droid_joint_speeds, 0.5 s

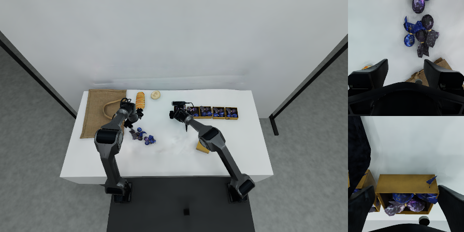R joints 32 150 -117 -28 43 55, 501 -15 35, 49 -3 -87, 3 100 -2, 89. L joints -6 117 -79 5 50 -60, 406 274 116, 13 4 -99, -77 64 -8, 66. Camera -116 29 1141, 48 0 -88, 0 -100 0

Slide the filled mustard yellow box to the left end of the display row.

[-0.13, -0.47, 0.54, 0.64, -0.22, -0.43, 0.05, 0.00, 0.00, 0.00, 0.00, 0.00, 0.00, 0.33]
